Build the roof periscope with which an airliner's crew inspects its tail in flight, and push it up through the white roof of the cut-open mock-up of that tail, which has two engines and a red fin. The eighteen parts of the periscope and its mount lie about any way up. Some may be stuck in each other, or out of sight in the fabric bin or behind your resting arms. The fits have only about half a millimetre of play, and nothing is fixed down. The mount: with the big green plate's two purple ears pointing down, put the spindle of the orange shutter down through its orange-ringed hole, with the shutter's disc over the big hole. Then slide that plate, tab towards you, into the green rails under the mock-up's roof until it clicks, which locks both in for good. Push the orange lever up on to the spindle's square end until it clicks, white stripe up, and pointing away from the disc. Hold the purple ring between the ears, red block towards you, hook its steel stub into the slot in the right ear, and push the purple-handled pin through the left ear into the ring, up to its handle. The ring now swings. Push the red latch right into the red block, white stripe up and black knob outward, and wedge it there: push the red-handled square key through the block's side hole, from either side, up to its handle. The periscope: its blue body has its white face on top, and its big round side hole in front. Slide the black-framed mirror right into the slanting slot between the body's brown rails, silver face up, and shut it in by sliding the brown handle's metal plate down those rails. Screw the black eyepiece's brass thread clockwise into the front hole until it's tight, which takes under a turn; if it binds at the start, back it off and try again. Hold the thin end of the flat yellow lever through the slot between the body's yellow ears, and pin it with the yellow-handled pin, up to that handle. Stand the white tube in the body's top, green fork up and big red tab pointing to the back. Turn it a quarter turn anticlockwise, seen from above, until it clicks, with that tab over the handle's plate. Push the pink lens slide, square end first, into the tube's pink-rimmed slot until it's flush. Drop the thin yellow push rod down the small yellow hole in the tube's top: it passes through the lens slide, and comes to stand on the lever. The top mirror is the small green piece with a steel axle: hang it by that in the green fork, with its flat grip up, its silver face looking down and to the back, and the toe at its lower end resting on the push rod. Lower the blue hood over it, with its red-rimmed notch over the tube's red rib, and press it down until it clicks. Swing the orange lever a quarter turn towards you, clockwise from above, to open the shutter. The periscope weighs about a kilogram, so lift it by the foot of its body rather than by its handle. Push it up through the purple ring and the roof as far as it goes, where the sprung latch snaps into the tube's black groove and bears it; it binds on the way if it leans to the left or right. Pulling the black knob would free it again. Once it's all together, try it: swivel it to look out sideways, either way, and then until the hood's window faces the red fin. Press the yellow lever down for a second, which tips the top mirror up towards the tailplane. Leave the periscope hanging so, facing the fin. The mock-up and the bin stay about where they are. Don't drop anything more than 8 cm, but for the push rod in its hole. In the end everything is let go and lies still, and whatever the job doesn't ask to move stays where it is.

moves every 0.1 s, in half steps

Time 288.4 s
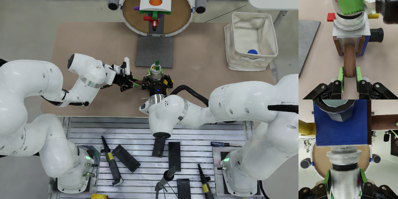C566 R506755401494526596400498495053e596663310 L483779397574566507509501400024e388663317

R500516500
R500522500
R500500500
R500500500500500500490
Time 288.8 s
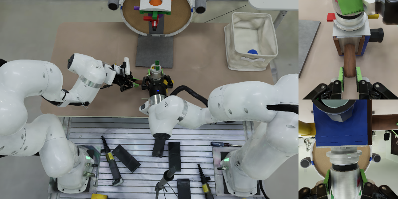C566 R506755401494525597400498495053e595663310 L483779397574566507509501400024e388663317

hold
hold
hold
hold
R500496500
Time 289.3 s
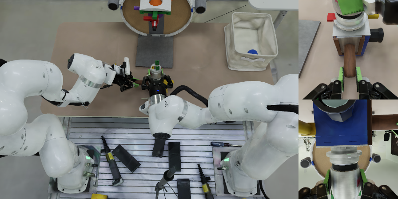C566 R506755401495525597400499495053e595663310 L483779397574566507509501400024e388663317

R500494500
R501490498
R501488498
R501492498
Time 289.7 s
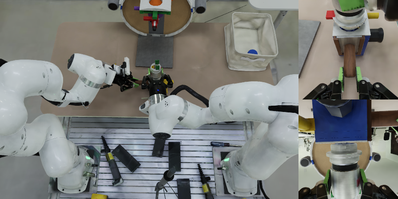C566 R506753401494524597400498495053e596663309 L483779397574566507509501400024e388663317

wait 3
R500502500
R500504500
R500508500502500501490
R497512500
R496514502
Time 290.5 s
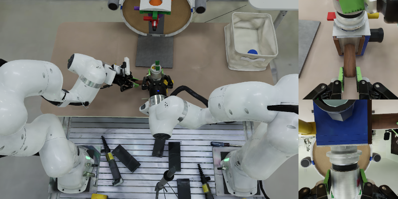C566 R506755401495524597400498495053e595663310 L483779397574566507509501400024e388663317

R497516500
R497516500
R497522500
R500500500500500500490
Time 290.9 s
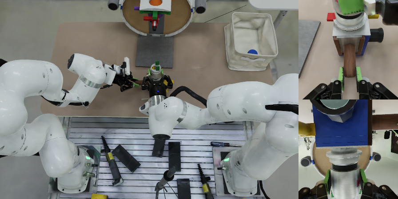C566 R506755401495522597400498495053e594663310 L483779397574566507509501400024e388663317

hold
hold
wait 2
R500498500
R499494502
